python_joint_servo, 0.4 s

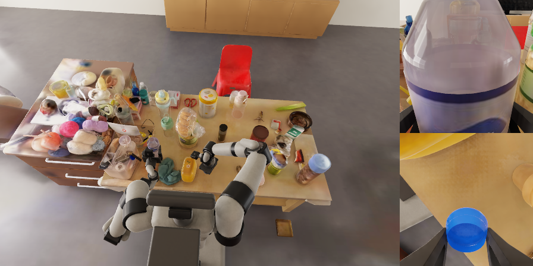R joints -77 23 -105 -89 82 47 3, 342 -88 127, -1 2 -100, 86 -50 -2, 35. L joints 27 37 -7 -115 20 -17 14, 461 236 153, 100 0 0, 0 -100 1, 66. Camera -165 -45 1263, 56 1 -83, 5 -100 2
right.servo_j([-1.342, 0.401, -1.829, -1.547, 1.435, 0.819, 0.054])
right.gripper.move(0.035)
left.servo_j([0.471, 0.645, -0.125, -2.000, 0.346, -0.292, 0.243])
left.gripper.move(0.066)

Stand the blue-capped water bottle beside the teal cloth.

right.servo_j([-1.320, 0.421, -1.873, -1.525, 1.429, 0.774, 0.061])
right.gripper.move(0.000)
left.servo_j([0.507, 0.509, -0.062, -1.980, 0.258, -0.253, 0.202])
left.gripper.move(0.025)
